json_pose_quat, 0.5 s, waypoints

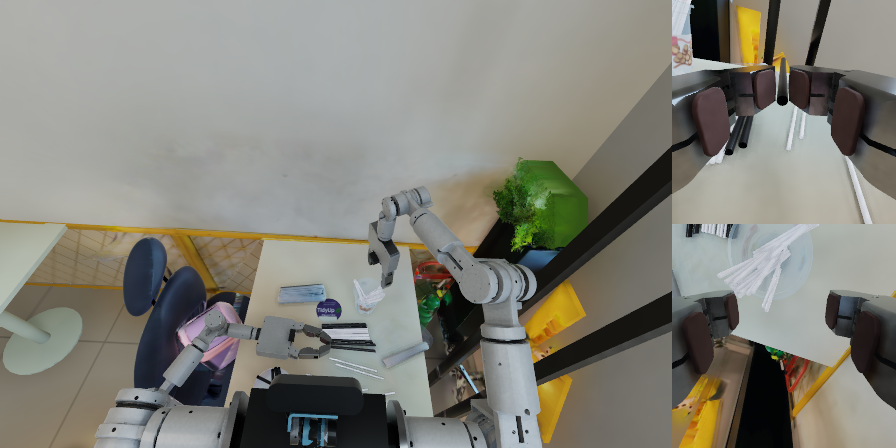R 594 -208 257, 10 -8 -99, 92 39 6, 101. L 347 -21 95, -6 -99 -11, -99 4 14, 20. Camera -53 -19 1335, 64 0 -77, 4 -100 3
{"right": {"position": [0.594, -0.208, 0.257], "rotation": [0.065, 0.553, 0.830, -0.004], "gripper": 0.101}, "left": {"position": [0.347, -0.021, 0.095], "rotation": [0.517, 0.546, -0.505, 0.423], "gripper": 0.020}}

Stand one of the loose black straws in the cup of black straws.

{"right": {"rotation": [0.064, 0.553, 0.831, -0.005]}, "left": {"position": [0.325, -0.003, 0.176], "rotation": [0.608, 0.573, -0.503, 0.222]}}
